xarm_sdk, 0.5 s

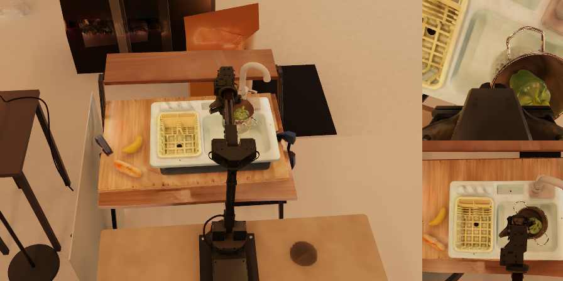R 330 -12 153, 2 0 -100, 40 -92 1, 6. Camera -623 79 1166, 64 -3 -76, -5 -100 0
arm.set_servo_cartesian([330.0, -12.1, 153.5, 179.5, -0.8, 23.3])
arm.set_gripper_position(88)

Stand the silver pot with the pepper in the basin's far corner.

arm.set_servo_cartesian([335.5, -46.3, 70.4, 180.5, 0.3, 23.9])
arm.set_gripper_position(0)
